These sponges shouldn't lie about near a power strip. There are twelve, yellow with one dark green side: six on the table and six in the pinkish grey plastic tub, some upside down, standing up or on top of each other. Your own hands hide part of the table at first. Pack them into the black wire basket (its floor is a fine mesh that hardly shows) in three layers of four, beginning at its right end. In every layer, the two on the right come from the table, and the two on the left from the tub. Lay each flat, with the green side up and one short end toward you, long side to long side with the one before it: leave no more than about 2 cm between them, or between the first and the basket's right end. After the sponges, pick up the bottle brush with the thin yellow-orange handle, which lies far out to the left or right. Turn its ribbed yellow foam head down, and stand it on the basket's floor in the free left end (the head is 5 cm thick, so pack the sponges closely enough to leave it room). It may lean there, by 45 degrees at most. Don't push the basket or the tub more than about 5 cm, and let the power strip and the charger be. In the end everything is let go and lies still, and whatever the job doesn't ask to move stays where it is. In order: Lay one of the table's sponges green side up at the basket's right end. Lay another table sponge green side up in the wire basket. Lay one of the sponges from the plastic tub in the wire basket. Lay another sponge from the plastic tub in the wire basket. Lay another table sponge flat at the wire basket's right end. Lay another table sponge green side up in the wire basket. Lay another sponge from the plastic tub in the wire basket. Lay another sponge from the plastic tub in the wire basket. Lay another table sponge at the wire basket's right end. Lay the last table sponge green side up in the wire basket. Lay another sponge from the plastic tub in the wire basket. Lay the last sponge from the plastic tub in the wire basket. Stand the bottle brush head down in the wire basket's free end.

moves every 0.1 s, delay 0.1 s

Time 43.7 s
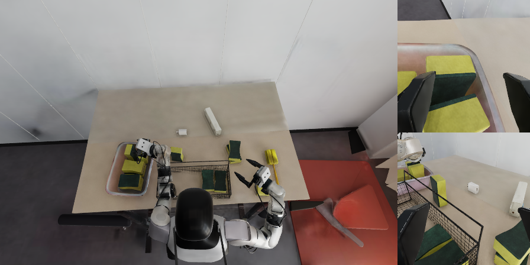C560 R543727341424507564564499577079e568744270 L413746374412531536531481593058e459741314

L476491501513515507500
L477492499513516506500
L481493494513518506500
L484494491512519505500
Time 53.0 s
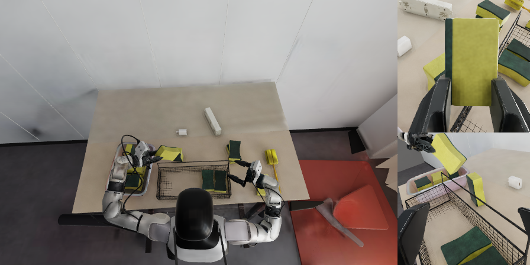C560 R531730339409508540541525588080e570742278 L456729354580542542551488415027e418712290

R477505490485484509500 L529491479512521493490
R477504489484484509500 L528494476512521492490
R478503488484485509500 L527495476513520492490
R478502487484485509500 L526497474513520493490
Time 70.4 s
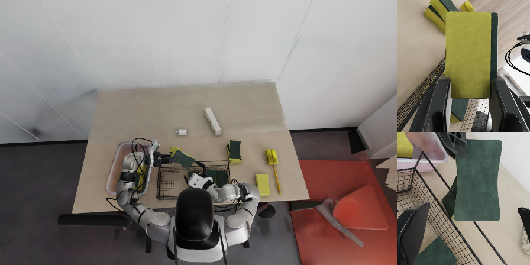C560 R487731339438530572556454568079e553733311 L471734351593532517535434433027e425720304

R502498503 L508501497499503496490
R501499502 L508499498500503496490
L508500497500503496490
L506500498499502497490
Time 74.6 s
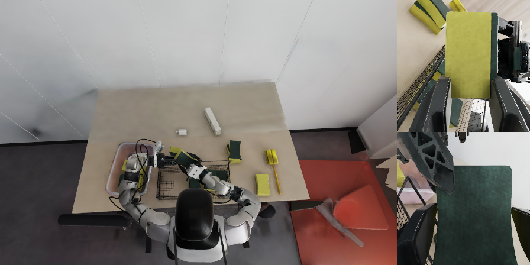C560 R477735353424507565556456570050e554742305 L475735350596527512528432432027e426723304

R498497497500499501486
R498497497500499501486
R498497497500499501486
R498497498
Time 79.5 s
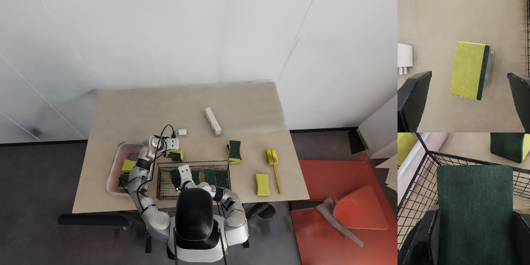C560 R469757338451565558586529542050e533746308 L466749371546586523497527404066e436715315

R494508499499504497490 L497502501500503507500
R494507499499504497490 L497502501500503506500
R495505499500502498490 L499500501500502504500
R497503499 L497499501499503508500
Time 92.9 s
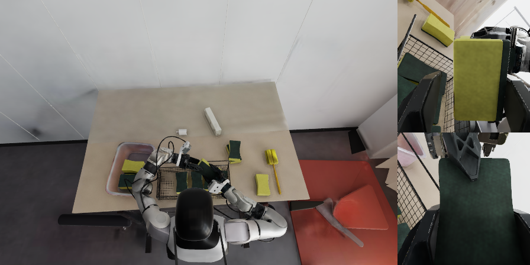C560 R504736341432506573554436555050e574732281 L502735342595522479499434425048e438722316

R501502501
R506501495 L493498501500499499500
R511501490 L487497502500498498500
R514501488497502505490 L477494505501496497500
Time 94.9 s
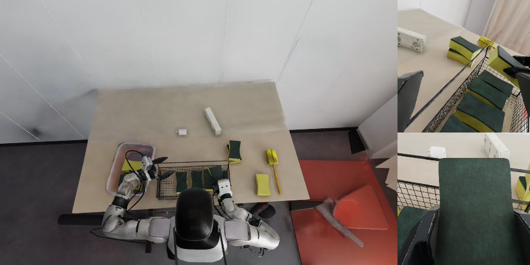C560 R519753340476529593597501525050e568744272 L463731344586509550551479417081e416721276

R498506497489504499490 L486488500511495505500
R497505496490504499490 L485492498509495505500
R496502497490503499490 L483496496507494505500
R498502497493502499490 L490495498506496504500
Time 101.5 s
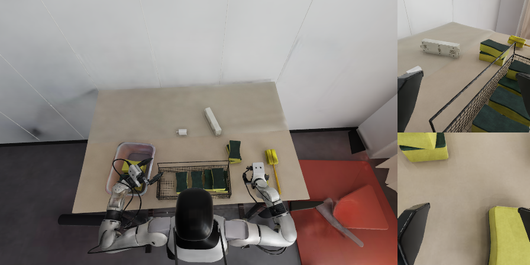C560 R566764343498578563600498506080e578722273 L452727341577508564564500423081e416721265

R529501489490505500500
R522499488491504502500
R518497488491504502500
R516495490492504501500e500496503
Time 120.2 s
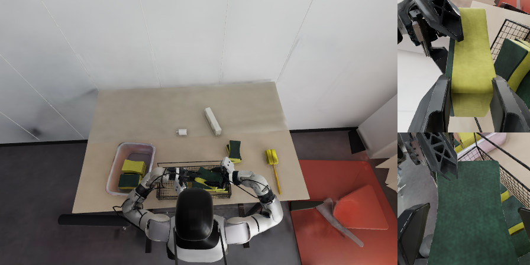C560 R506735331409539515532542585080e572731292 L501734329596530501472590467028e427735297

R491502497
R494501498499498500460
R496500497500498500460
R497500497500499501470
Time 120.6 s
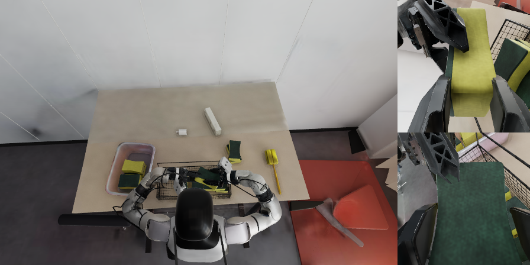C560 R504735331409540513531542585052e571731293 L501734329595530501472590467028e427735297

R498500499500499500485
R498500499500499500485
R498500499500499500485
R498501499
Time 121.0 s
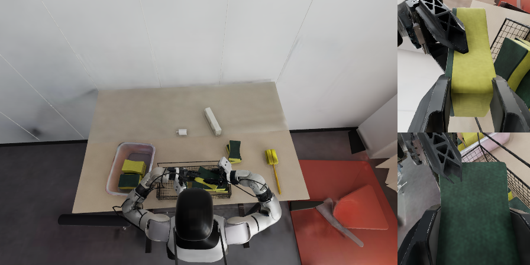C560 R504735331409540513530542586052e571731293 L500734329595530501472590467028e427735297

R498500499
hold
hold
L501500499500500500522
L501500499500500500522
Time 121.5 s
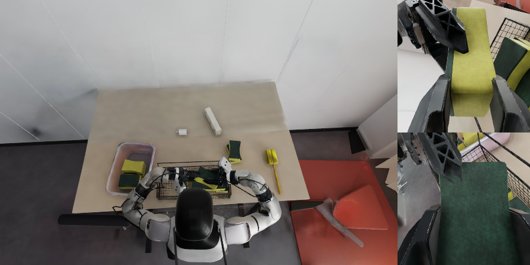C560 R504736331409540513530542586052e571731293 L500734329595530501472590467031e427735297

L501500499500500500515
hold
hold
hold
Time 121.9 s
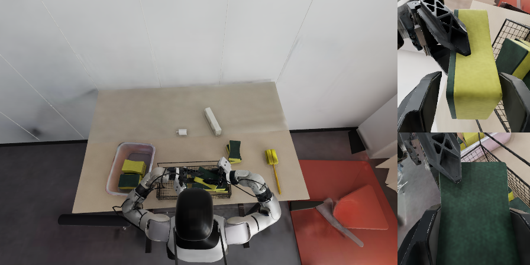C560 R504736330409540512530542586052e571731294 L501734329595530501472590467048e426735297

hold
L493499500
L487497500
R507497499500501501490 L475493502500497501500
R513495498 L468491504500495502500
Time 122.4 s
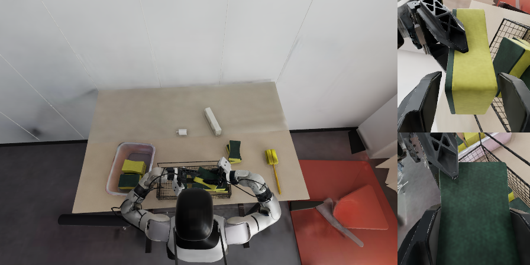C560 R504735330409539512529542586051e571731292 L497733329595531502472590467048e424733295

R513498502503507500490 L463492510498492506500
R510502507506512499490 L463494516496491509500
R505503506505510500490 L474496514496493507500
R498507509506511499490 L477500515496491508515
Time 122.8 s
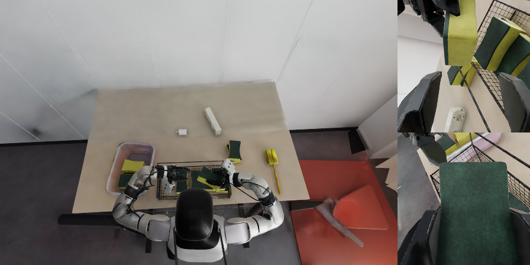C560 R508736331410540520537540584051e572732289 L486732332592539509467586462048e420727292

R492513513506514498490 L475503518495489510515
R488518513506518496490 L471506522494485514513
R486522511505519495490 L471508523494485514506
R485521507504518495490 L470512521494484515500
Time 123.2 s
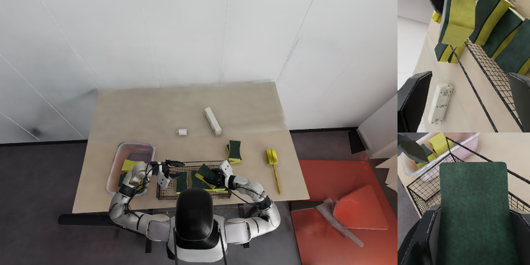C560 R504741335418540542555531577051e569738288 L477734338582554518459578452068e419722291

R485520506504519494490 L468513521494484515500
R486518505503519493490 L466515520494483516500
R487517502503518493490 L465515519494483516500
R489515500502518493490 L462517517495482516500
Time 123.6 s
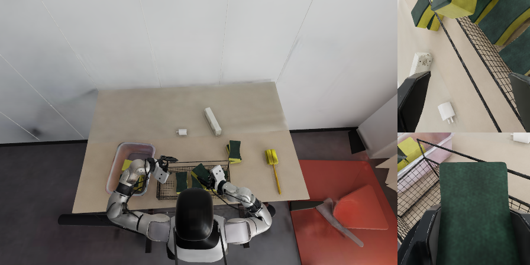C560 R499746337430542558571526566051e563745288 L468738344569567526456568441068e418718291

R491513499502518493490 L460517516496482516500
R495511498501516493490 L457516514496483516500
R499511499500515492490 L455516513496483516500
R501507499500510494490 L468509509498488511500
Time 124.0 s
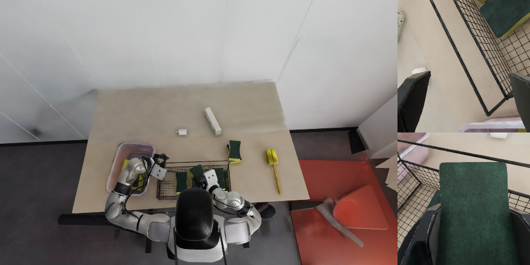C560 R497751338450547573586518547051e554751291 L454745349547581534457555428068e418715290

R500504498500508495490 L467509508498488511500
R501503499500508494490 L462509508498487513500
R498502498499505496490 L466507508499488511500
R499504498499502497490 L464507507499488512500
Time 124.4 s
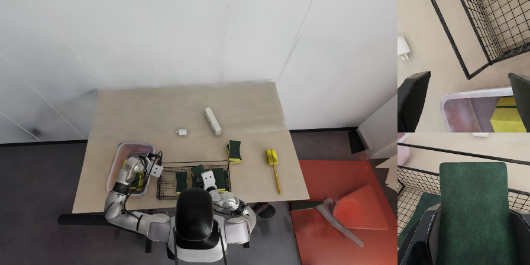C560 R497751338460549578591513539051e550753292 L444749351532587536460547422068e418715290

R498503497 L459507506498487513500
R498502497 L463505505498489512500
R498502497 L461504504497489512500
R498502498 L457505504497488514500
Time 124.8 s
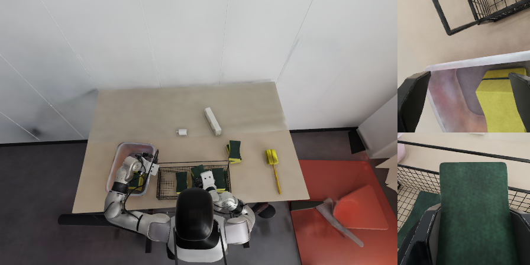C560 R497751338461550578592512538051e549753293 L435751353519591537463541417068e418714290

R499501498 L464505503497489511500
L463505502496489512500
L461503502495488513500
L468502501496490511500
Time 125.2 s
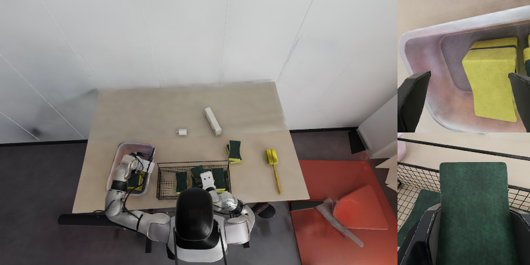C560 R497752338461550577591512539051e549753293 L424753354502594534467533411068e419714292

L470503499494491510500
L472502499494491510500
L473501499494491510500
L475502497494491509500
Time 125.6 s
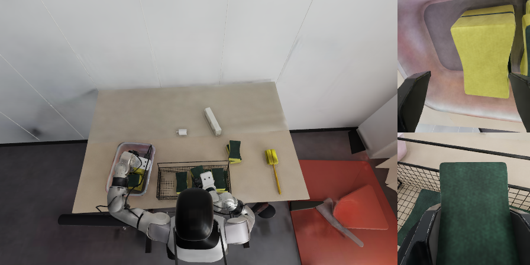C560 R497752338461550577591512539051e549753293 L415754355488595528472524407068e420715296

L479501498494492508500
L481500498495493507500e504493508
L483500498495494507500e503492506
L487501496496495505500
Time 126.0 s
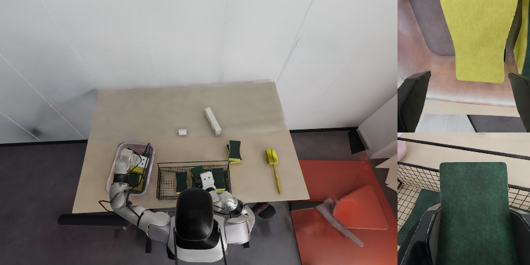C560 R497752338461550577591512539051e549753293 L410754355478595521477516404068e422715299

L488501496496495504500
L488500497496495505500
L486498499496494506500
L487498498496495506500
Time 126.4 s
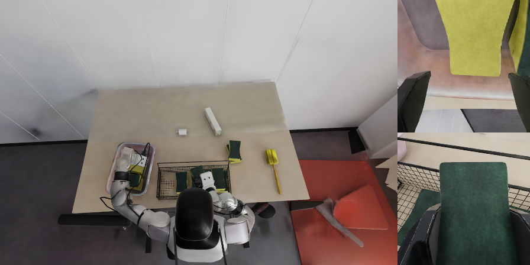C560 R497752338461550577591512539051e549753293 L407755355472595515481510402068e423714301

L490498498497496504500
L493498497499497503500
L495498498
L495498498
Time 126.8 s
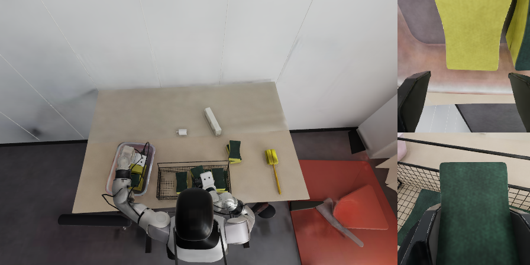C560 R497752338461550577591512539052e549753293 L406755355470594512483507402068e424714303

L494498498
L495498498
L497499498
hold
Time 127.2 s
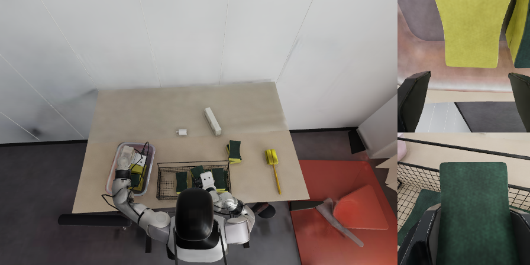C560 R497752338461550577591512539052e549753293 L405754354468594512484507402068e424714303

hold
hold
hold
R502506503498504501490 L497512501498499500500
R505512506497508501490 L496524502497498501500
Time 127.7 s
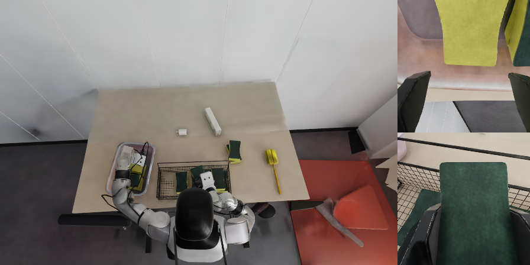C560 R497752338461550577592512538052e549753292 L404754354468594512485507401068e424714303

R507517509496512501490 L495530502497498501500
R508518509496513501490 L495529501
R508518507496513500490 L496519501
R508518506497512500490 L498512501
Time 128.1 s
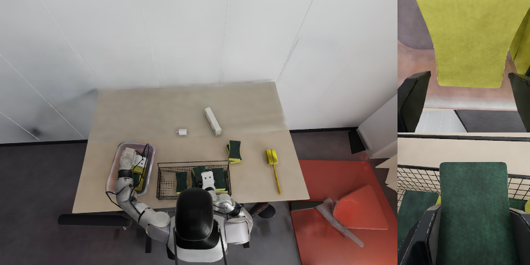C560 R499757340471553579596515525052e547756289 L403763355467594509487504401068e426717305

R507516504498510499490 L500508502
R506514503498509499490 L502509501
R503509502499505500490 L502506500499500500468
R502506501e494504493 L502503500499500500468
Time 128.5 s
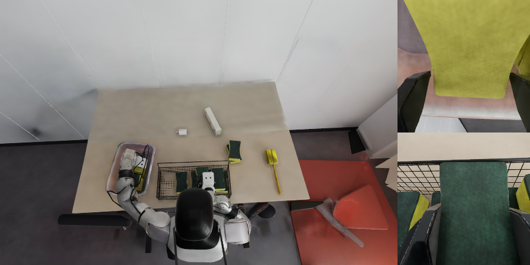C560 R501763341481556581598515513052e545757285 L402766355467594509487504401061e426718305

R504503500e498502493 L502502501499500500482
R509501501 L502502501500501499485
R510498502 L502501501500501499485
R510498501 L503501501500501499485
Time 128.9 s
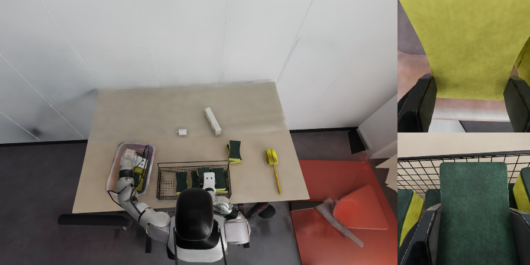C560 R503764341482557581598515511052e544758283 L402767355466594508487504401052e426718306

R508498500 L501501501
R508499500 Le500495501
R506499500 Le500494501
R501499500500500500518
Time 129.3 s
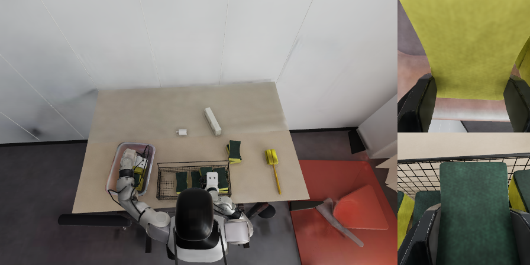C560 R506764341482556581598515511052e547757282 L402767355466594508486504401052e426718306

R495499500500500500518
R494499500500499500512
R495500499
R497500500e495502499
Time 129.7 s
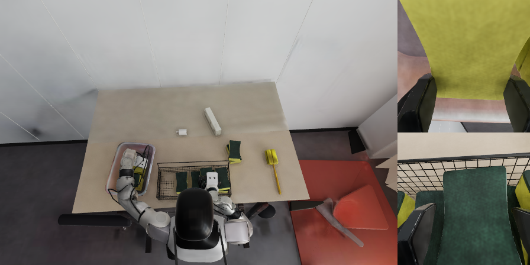C560 R506764341482556581598515511068e546757282 L402767355467594508487504401052e426717306

R498500500e495502499
hold
hold
hold
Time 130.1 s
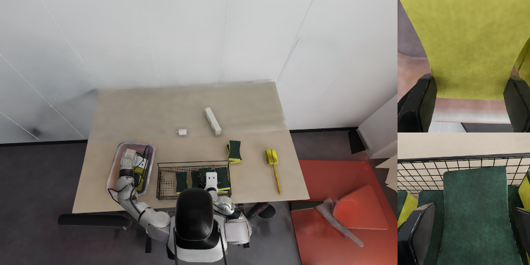C560 R505764341482556580598515512068e545758282 L402767355467594508486504401052e426717306

hold
R501493499501501500505 L500492500
R502485498502501500505 L501485500
R503474499504498503505 L505478499503500496490
R503468501507495507500 L511474500506501491490
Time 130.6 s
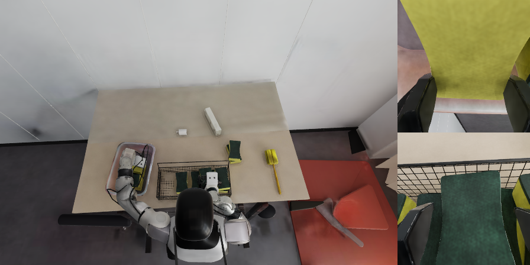C560 R506760341482554582598515511073e547757283 L402763354467594508488504401052e425715304

R506469504507491512500 L517475499509500486490
R508472507507489515500 L523479499511500483490
R510474507507489517500 L528482498511500481490
R511475506507489519500 L531483497511500480490
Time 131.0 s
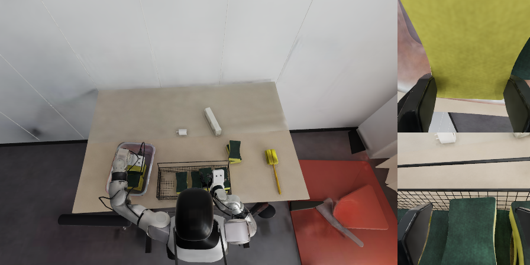C560 R509751343468545583594526523075e552755283 L406755353480597516491515402052e422712299

R512473503508488519500 L536482498510499479490
R513472501508488519500 L539482496509498478490
R511471498509488518506 L543482496507499477490
R510470496509489518506 L544482494505499476490
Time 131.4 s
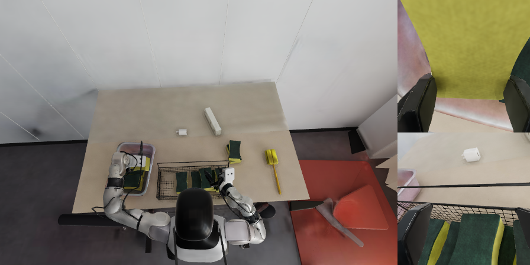C560 R512743343447529580582543539076e559752276 L416750350503596526499526403051e419709292

R507478498507493512500 L531487498503500484490
R503480495506492511500 L530487496501499484490
R498478490507490513500 L534486495500499483490
R499483491505492510500 L529488495500499485490
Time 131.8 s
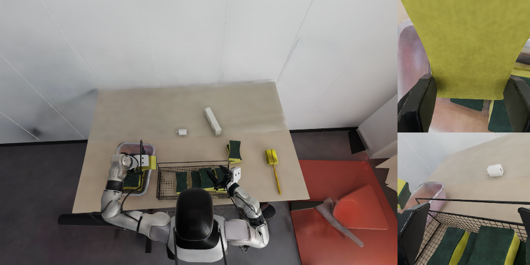C560 R513735341434513574569551552080e561751272 L428745349523593529507528404051e418707289

R495482489506492511500 L531490494499499484490
R492480485506490512500 L535489493498499482490
R494484488505492510500 L529490495498500486490
R491483485505491510500 L530491494497500485490
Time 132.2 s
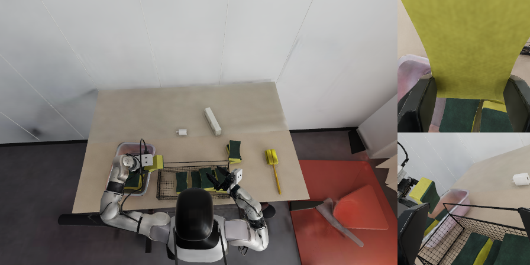C560 R510729336425497566554555564080e560751269 L440742346541587526514523404051e418706288

R487481482506489512500 L535492493495501482490
R490485485505491509500 L530493495497501486490
R489486486505491510500 L530495494495501485490
R487486484505490511500 L534496492493502483490
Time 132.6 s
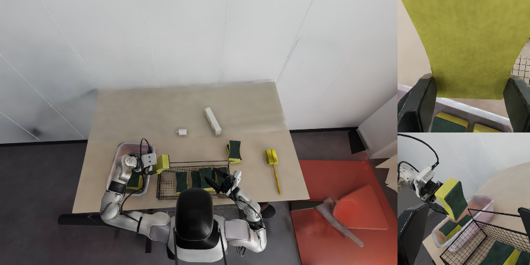C560 R507723331419484557540556573080e557753268 L449740344555581522518515403051e418706289

R486489489505494513500 L540495490491503480490
R488495496504498513500 L540496488489503479490
R492499500502500509500 L538495488488503479490
R496501500501500504500 L537495488488503480490
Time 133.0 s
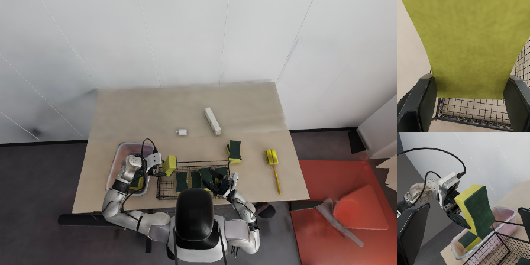C560 R503720328420469552529556578080e552756267 L461739340571569512517500401051e418709291

R499502500 L535494488488504480490
L533494487488504480490
L531493487488504481490e503510508
L530492487487504481490
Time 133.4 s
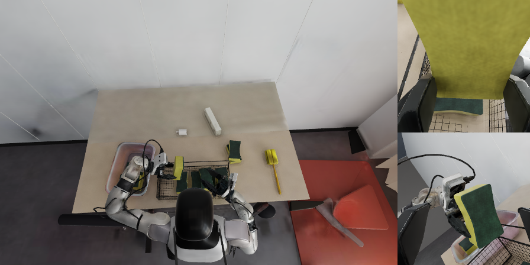C560 R503720329421468552529555578080e551757266 L473738336585552500511482402051e419713294

L529492487486505481490
Re505498500 L528492487487505481490
Re506498500 L525492488486505482490
L524492488486505482490
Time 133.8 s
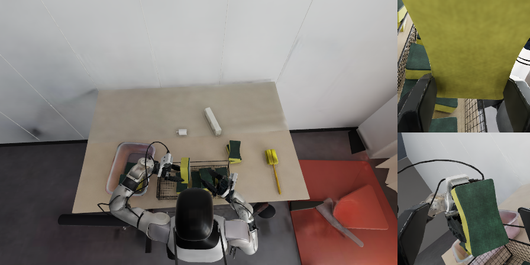C560 R502720328421467552528556578080e551756266 L484736331595529486498463407051e421718297

L522491488487505482490
L519491489488504484490
L513492493492503489490
L512492494493503490490
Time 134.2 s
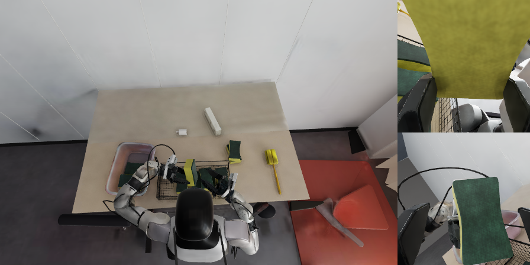C560 R502720328421467552528556578080e552756266 L490734327597510479486452414051e423723299

L511494494493502490490
L511494494493502490490
L508495496495502493490
L507494496496502493490
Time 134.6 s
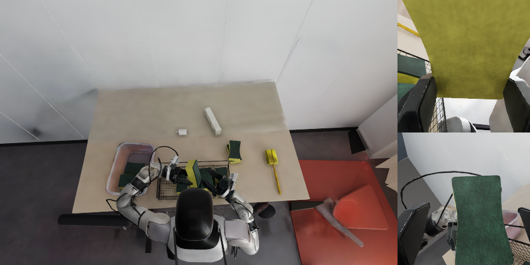C560 R502720328421467552528556578080e552756266 L493733326597501476481447417051e424725300

L507494496495502493490
L508493495495502492490
L508494495495502492490
L505496497496501494490
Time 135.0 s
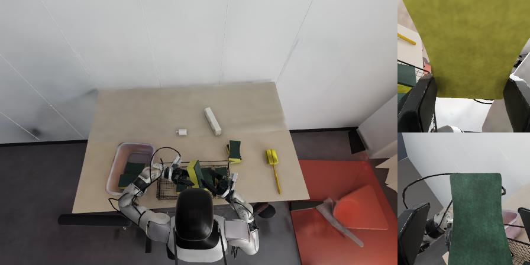C560 R502720328421467552528556578080e552756266 L496732325596494474475444421051e425727301

L503496498498501496490
L502497499
L501497499
L501496499
L501496499
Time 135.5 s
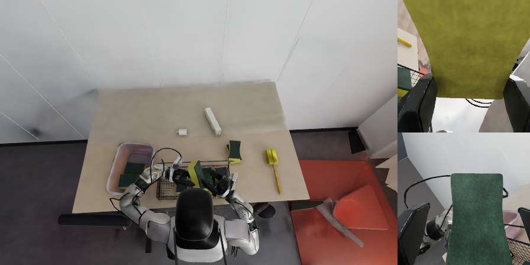C560 R502720328421467552528556578080e552756266 L496731324596491474473443422051e426728301

L501497499
L501498500
hold
hold
